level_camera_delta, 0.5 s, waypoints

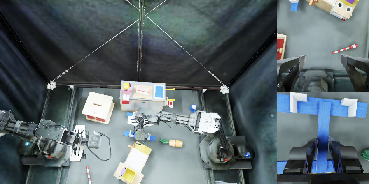R 42 1175 355, 2 100 -1, 100 -2 -7, 22. L -218 957 182, 26 97 -1, -2 -1 -100, 65. Camera 1245, 2 90 44, 100 -2 0

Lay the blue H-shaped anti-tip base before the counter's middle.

R499505501501499501478 L500500500
